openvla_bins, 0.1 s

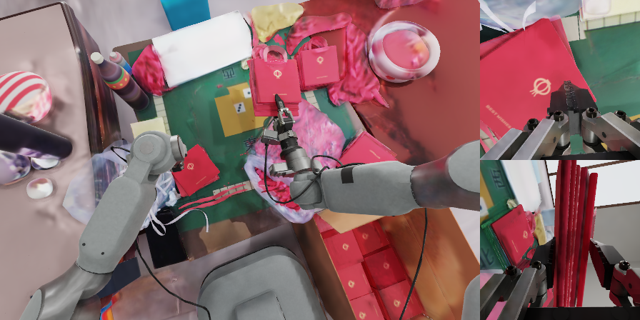R 112 -187 676, -20 -92 33, 10 -36 -93, 36. L -205 -6 759, -4 3 100, -21 -98 2, 0. Camera 859, 0 -20 -98

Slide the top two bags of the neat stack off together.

151 126 123 136 126 127 0 128 128 128 128 128 128 0
